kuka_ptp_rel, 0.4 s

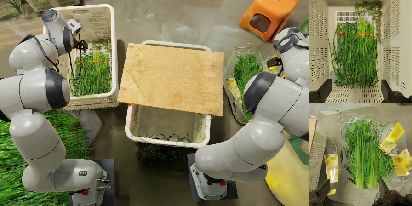R joints -13 11 -29 -123 20 139 -56, 463 -684 538, 20 1 -98, 0 -100 -1, 88. L joints -1 28 6 -109 -4 144 6, 668 362 461, 14 1 -99, 2 -100 0, 88. Camera -27 -32 1526, 32 -2 -95, -7 -100 0

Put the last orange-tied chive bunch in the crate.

END
